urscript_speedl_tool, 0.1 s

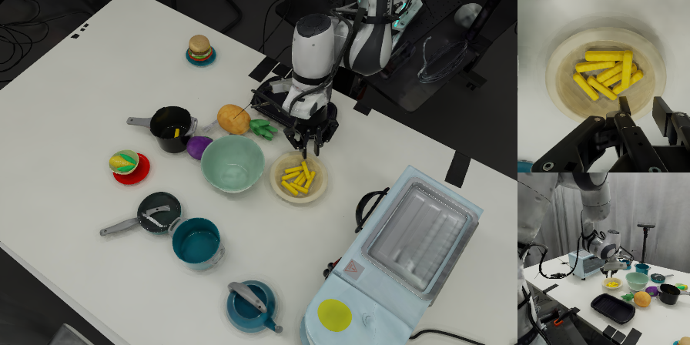R 140 873 517, 7 95 -29, 97 0 25, 29. Camera 981, 1 89 46, 100 -1 0

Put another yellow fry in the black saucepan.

speedl(in_tool([-0.006, -0.003, 0.000, 0.00, 0.00, 0.00]), a=5)
rq_move(171)
